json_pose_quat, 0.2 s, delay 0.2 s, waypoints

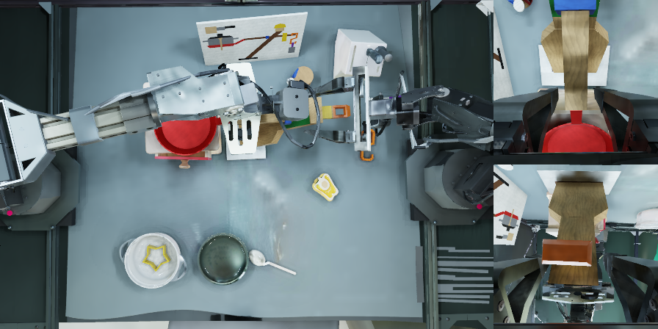R 128 -128 162, 1 92 -40, -100 0 -3, 60. L 122 0 149, 1 -11 -99, -100 -5 0, 41. Camera 0 2 848, 5 -1 -100, -1 -100 1
{"right": {"position": [0.128, -0.128, 0.162], "rotation": [0.395, -0.600, 0.585, 0.377], "gripper": 0.060}, "left": {"position": [0.122, 0.000, 0.149], "rotation": [0.036, 0.723, -0.689, 0.039], "gripper": 0.041}}

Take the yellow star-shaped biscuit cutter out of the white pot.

{"right": {"position": [0.128, -0.143, 0.172], "rotation": [0.398, -0.593, 0.591, 0.375], "gripper": 0.061}, "left": {"position": [0.122, 0.005, 0.169], "rotation": [0.041, 0.724, -0.687, 0.043], "gripper": 0.042}}
